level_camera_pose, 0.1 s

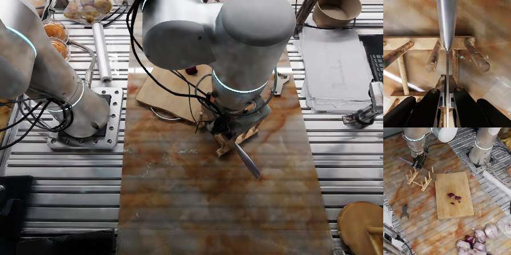R 89 650 243, 1 100 0, -85 1 -53, 3. Camera 723, -1 93 36, 100 1 0
R522662311501600500415501447003

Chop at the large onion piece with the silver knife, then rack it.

R522662311501600500415500447000
